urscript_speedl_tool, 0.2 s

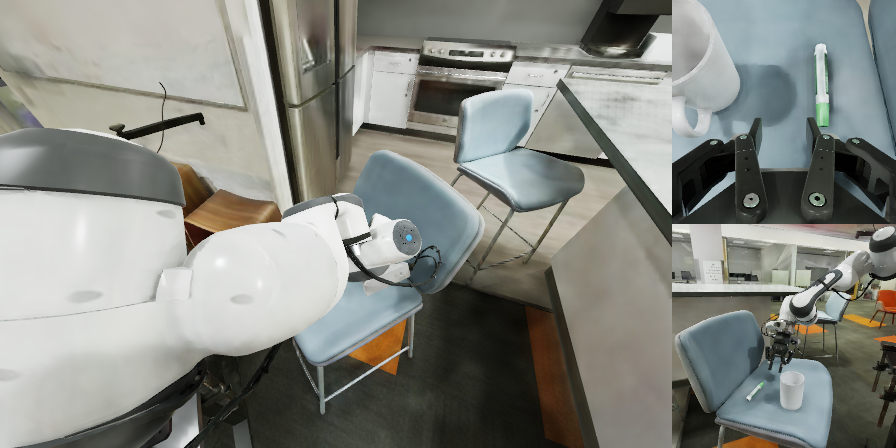R 46 632 480, -25 83 51, 91 1 42, 45. Camera 726, -1 71 70, 100 1 0

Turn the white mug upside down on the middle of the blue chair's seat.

speedl(in_tool([-0.021, -0.119, -0.029, 0.04, 0.34, -0.08]), a=5)
rq_move(127)
